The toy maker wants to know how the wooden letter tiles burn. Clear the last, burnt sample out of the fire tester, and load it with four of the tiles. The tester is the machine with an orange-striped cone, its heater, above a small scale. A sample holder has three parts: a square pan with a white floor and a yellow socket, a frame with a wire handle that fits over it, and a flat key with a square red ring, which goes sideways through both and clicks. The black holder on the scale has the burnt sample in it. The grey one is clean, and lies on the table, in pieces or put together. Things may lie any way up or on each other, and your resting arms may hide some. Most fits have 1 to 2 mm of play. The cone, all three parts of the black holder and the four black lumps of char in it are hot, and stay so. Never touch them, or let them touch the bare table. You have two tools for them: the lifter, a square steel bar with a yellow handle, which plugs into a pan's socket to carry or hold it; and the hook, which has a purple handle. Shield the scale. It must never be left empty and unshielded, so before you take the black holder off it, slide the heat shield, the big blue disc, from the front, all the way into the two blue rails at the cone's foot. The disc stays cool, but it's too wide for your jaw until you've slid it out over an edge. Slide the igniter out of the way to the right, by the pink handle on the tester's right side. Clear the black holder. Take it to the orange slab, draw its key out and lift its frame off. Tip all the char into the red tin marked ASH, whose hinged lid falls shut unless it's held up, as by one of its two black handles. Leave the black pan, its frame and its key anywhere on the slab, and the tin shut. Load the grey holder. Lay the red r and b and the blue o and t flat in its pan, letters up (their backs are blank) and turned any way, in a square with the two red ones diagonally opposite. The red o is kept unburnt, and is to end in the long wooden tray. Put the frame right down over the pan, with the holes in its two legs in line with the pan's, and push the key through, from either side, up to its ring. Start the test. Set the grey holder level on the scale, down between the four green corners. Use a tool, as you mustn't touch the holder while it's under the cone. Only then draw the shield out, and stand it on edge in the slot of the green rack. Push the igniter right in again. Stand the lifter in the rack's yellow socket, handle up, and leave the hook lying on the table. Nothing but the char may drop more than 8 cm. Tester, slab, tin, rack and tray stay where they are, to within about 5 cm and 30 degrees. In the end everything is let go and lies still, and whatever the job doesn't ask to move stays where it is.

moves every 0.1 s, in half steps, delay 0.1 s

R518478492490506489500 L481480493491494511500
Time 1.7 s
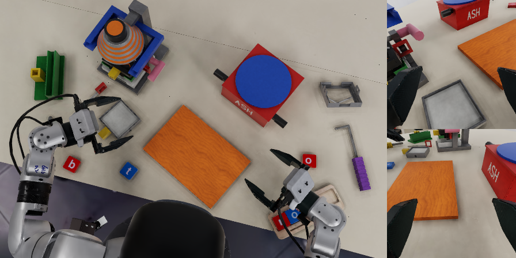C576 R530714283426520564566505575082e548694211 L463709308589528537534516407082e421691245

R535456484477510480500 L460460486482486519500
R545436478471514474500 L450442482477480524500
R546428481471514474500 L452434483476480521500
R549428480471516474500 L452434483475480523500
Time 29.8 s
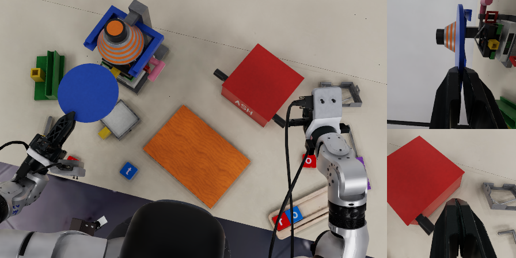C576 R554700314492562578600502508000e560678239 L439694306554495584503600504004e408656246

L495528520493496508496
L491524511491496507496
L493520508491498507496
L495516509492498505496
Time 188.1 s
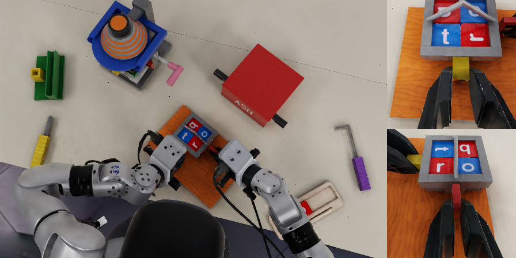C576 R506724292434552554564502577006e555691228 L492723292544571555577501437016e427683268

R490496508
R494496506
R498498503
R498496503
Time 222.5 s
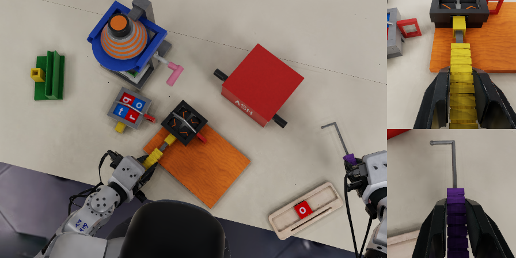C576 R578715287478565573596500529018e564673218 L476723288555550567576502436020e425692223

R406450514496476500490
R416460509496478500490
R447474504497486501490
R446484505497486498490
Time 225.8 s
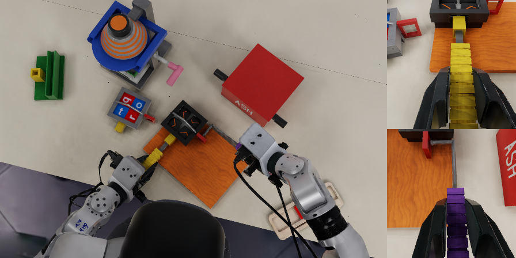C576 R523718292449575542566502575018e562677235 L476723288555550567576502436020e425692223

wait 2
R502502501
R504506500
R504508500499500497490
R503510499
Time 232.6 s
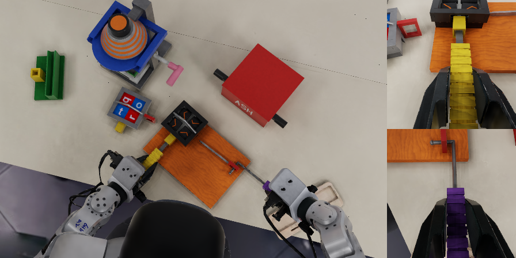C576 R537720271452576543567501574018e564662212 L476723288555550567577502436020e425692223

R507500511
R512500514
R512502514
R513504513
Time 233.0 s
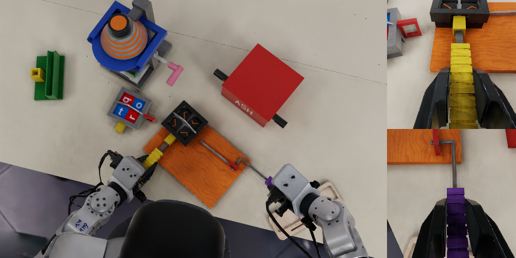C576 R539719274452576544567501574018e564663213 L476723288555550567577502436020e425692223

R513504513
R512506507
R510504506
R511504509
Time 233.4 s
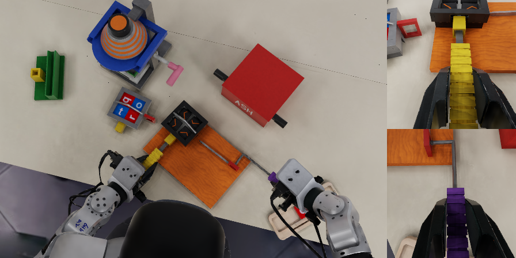C576 R540719276451575543568502574018e565664215 L476723288555550567577502436020e425692223

R510502511
R508502507
R503502502
hold
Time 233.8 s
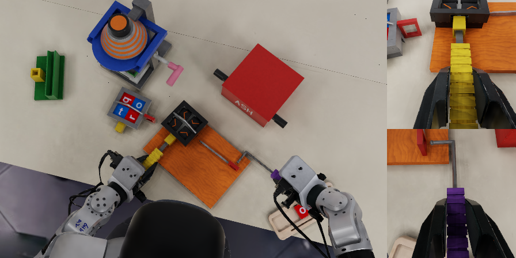C576 R542719277451576543568502574018e565665216 L476723288555550567577502436020e425692223

hold
hold
R499478502
R499456502
R477452524499494502490
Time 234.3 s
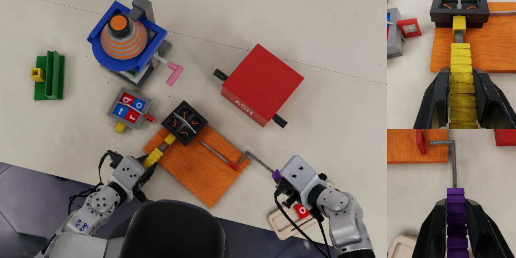C576 R543718277452576543568502573018e565665217 L476723288555550567577502436020e425692223

R454456550502488504490
R453476544500488504490
R454506526489490503490
R454508535490488501490
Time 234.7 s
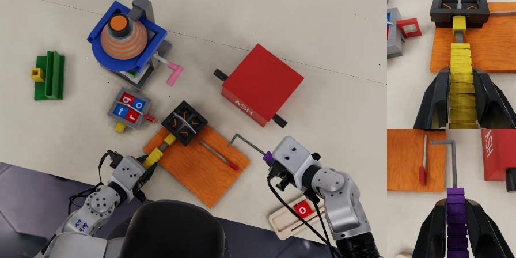C576 R535709286447573542563500578018e565665224 L476723288555550567577502436020e425692223

R451504548494486499490
R456508546492488498490
R457506549495488497490
R458502552497488498490
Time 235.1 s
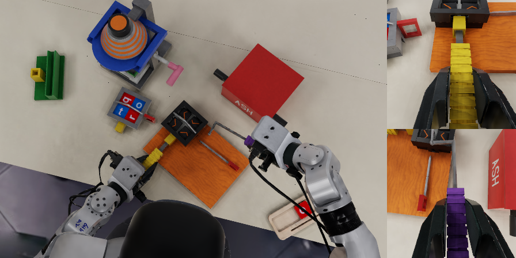C576 R525709295442573536554503584018e563671237 L476723288555550567577502436020e425692223

R464504546497490498490
R469506540499492497490
R475504534499494497490
R480500530501494498490
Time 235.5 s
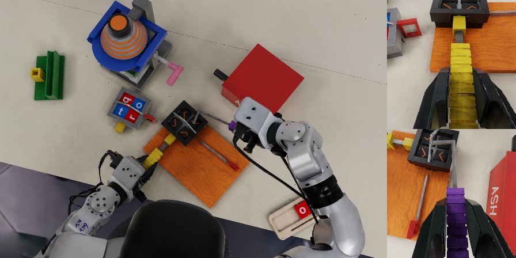C576 R518709302440574530549504587018e559674248 L476723288555550567577502436020e425692223

R482496527
R489496519
R493500512
R496506507
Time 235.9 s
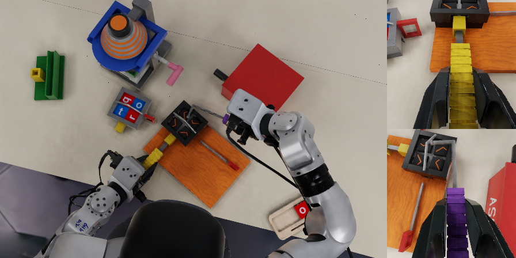C576 R515710306439574528547505588018e556674252 L476723288555550567577502436020e425692223

R494508506
R497510505
R496510507
R494508506
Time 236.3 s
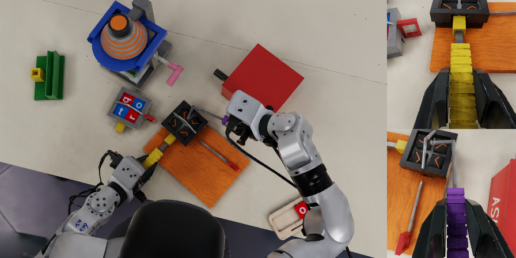C576 R515713306439574528547505588018e555675252 L476723288555550567577502436020e425692223

R495502504
R497496505
R497494505
R497494505
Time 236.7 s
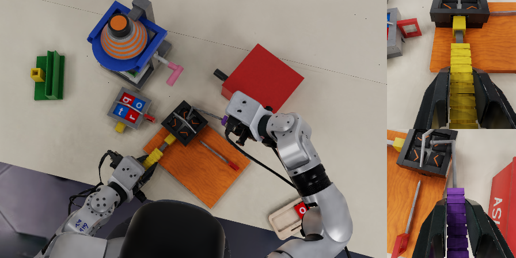C576 R515714306439574528547505588018e555676252 L476723288555550567577502436020e425692223

R495494504
R496494502
R496494502
R496494502
R499496502
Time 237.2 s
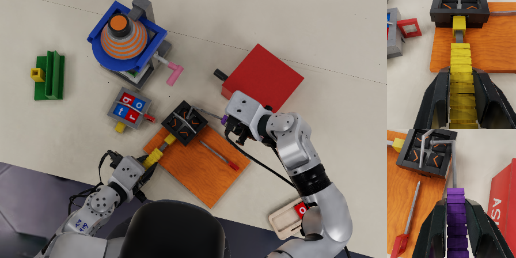C576 R515714306439574528546504588018e555676252 L476723288555550567577502436020e425692223

hold
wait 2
R499500497
R500502496501500503490
R497502489
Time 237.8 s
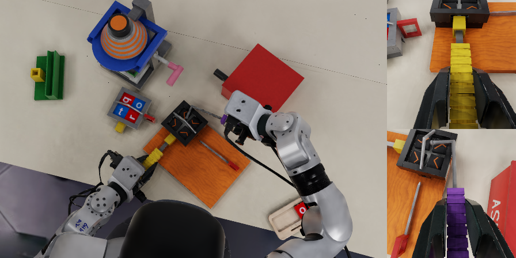C576 R514713306439574529546504589018e555676252 L476723288555550567577502436020e425692223

R497502482
R494500478
R491502476
R493502484
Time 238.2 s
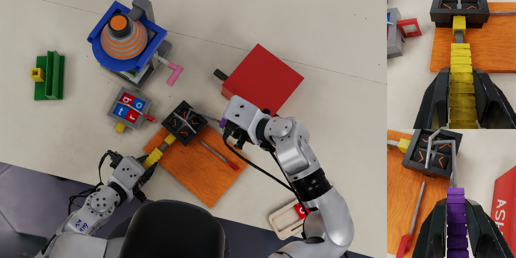C576 R513713304439574529546502589018e556677250 L476723288555550567577502436020e425692223

R496502486
R497502485
R497502482
R498502487
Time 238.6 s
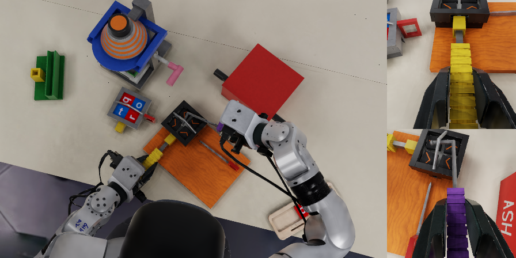C576 R512713302439573530546502589018e556677249 L476723288555550567577502436020e425692223

R501502494
R503500495
R503498495
R503494495
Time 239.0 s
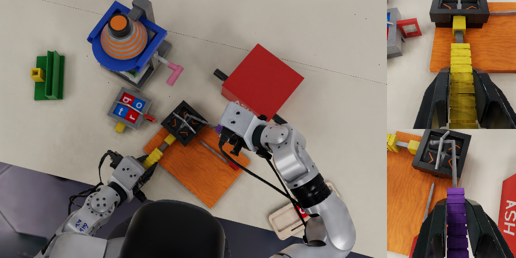C576 R512713301439573530546502589018e557677248 L476723288555550567577502436020e425692223

R502492497
R503494499
hold
hold
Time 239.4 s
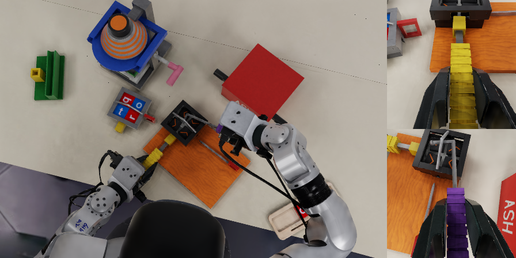C576 R512712301439573530546502589018e557677249 L476723288555550567577502436020e425692223

R504500498
R504500498
hold
hold
hold
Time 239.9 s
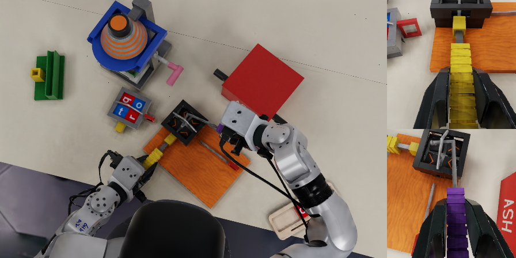C576 R512712301439573530547503588018e557676248 L476723288555550567577502436020e425692223

R501496498
R500490500
R500484500
R500478500
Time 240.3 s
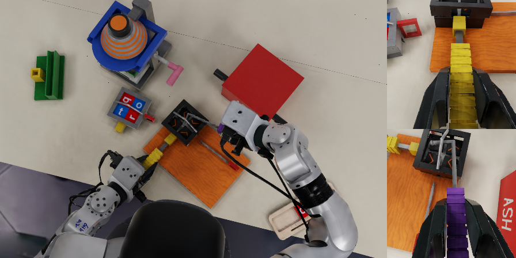C576 R512711301439574530547503588018e557676249 L476723288555550567577502436020e425692223

R498474499
R498470499
R497468501
R500468500
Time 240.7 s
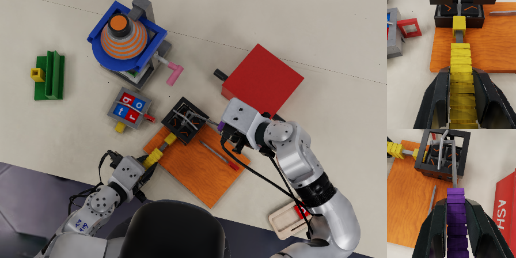C576 R512706301439574530547503588018e558674249 L476723288555550567577502436020e425692223

R500480500
R500490500
hold
hold
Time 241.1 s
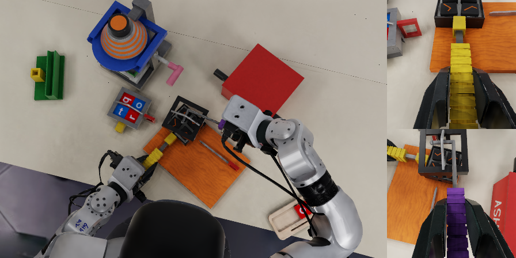C576 R512703301439574530547503588018e558672250 L476723288555550567577502436020e425692223

hold
hold
hold
hold
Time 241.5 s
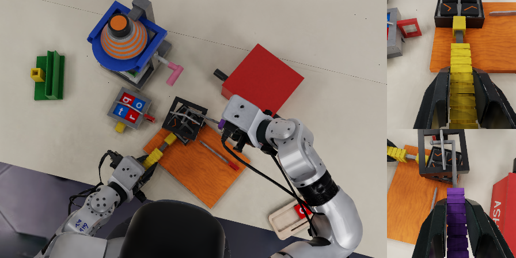C576 R512703301439574530547503588018e558672250 L476723288555550567577502436020e425692223

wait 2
R503500483
R507500469
R508500458
R508500458500502500490
R508498458
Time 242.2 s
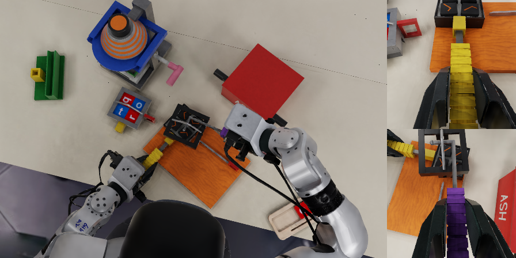C576 R514703296439574529547504588018e560672246 L476723288555550567577502436020e425692223

R506498457
R506498457
R506500457
R508500458
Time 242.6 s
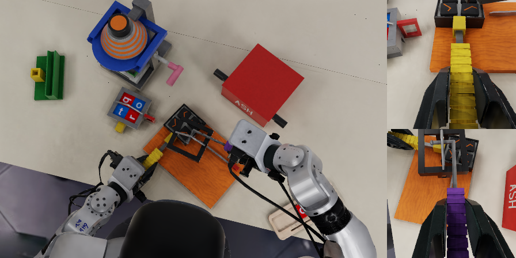C576 R515703288439574530548504588018e563672239 L476723288555550567577502436020e425692223

R508498458
R506498457502500501490
R505498459
R505498459
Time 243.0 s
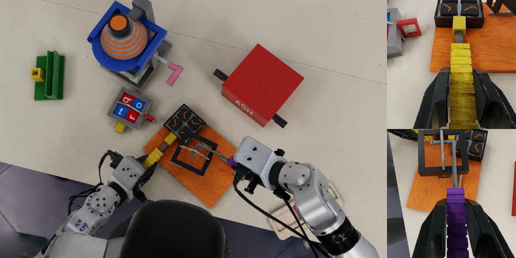C576 R518703281440574530548504587018e564670231 L476723288555550567577502436020e425692223

R507498460502502501490
R507498460
R505496464
R503496479
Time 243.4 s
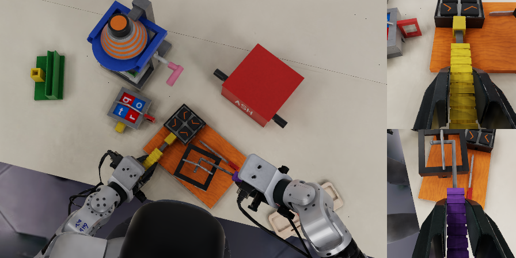C576 R519703273440574531550504586018e565668222 L476723288555550567577502436020e425692223

R503504488
R503514490e498492483
R503522488e498492483
R502516492
